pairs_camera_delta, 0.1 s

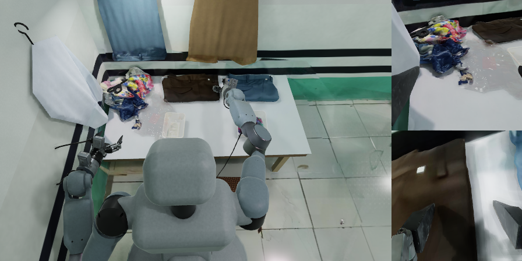R 148 -283 1554, -23 -33 91, 94 15 29, 68. L -399 12 1121, 19 -65 74, 98 20 -7, 101. Camera 1194, 1 -52 -85

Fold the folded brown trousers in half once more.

R: position x=-1 y=+8 z=+8 rotation rx=-0.5 ry=+0.1 rz=-0.2 grip=-1
